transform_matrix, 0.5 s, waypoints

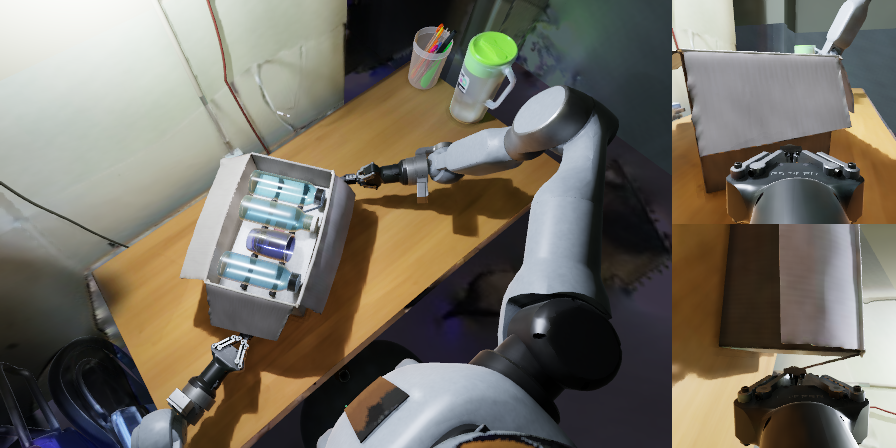R 523 -301 118, 60 77 -22, 13 17 98, 0. L 357 90 79, 28 -94 -21, -96 -29 0, 0. Camera 147 11 963, 30 -25 -92, -63 -77 0
right matrix: -0.787 0.132 0.603 0.523 0.617 0.172 0.768 -0.301 -0.003 0.976 -0.217 0.118; gripper: 0.000
left matrix: 0.056 -0.957 0.283 0.357 -0.202 -0.288 -0.936 0.090 0.978 -0.004 -0.209 0.079; gripper: 0.000

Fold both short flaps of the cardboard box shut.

right matrix: -0.783 0.129 0.608 0.546 0.621 0.168 0.765 -0.271 -0.003 0.977 -0.212 0.111
left matrix: 0.056 -0.958 0.282 0.358 -0.202 -0.288 -0.936 0.090 0.978 -0.004 -0.209 0.080
